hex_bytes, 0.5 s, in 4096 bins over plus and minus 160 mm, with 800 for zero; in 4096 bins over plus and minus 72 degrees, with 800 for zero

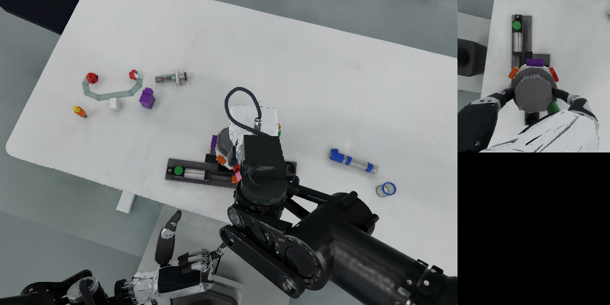R -5 570 188, -25 97 3, 10 -1 99, 44, tips -1 96 197, -1 169 206, -11 117 143, -31 122 144, -48 129 144. L -56 594 26, 40 -19 90, 89 32 -34, 93, tips 25 75 196, 26 190 207, 31 119 145, 50 121 142, 66 128 140. Camera 760, -2 96 27, 100 2 0

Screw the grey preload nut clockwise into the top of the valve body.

7FB8017FF80080080077A800800800800800800800800800800800800800800800800800800800800800000800800800800800800800800800800800800800800800
